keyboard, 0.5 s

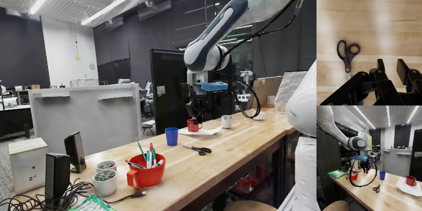R 168 171 749, -1 100 2, -77 1 -64, 27. Camera 361, -1 12 99, 100 6 0

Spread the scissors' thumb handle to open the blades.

> d31 f37 w51 k1 e1
